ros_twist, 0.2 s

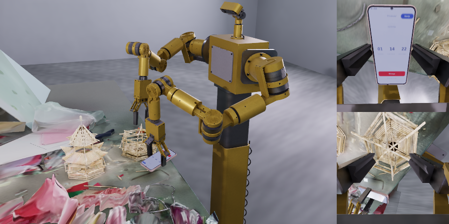R 466 -27 167, 9 9 -99, -88 -46 -13, 68. L 469 232 76, -10 -22 -97, 42 -89 16, 79. Camera 937 1679 869, -32 -88 -34, -94 34 0

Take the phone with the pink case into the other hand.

right_twist: {linear: {x: 0.000, y: 0.000, z: 0.000}, angular: {x: 0.00, y: 0.00, z: 0.00}}
right_gripper: {position: 0.070}
left_twist: {linear: {x: 0.003, y: -0.027, z: 0.078}, angular: {x: -0.26, y: 0.28, z: 0.58}}
left_gripper: {position: 0.068}
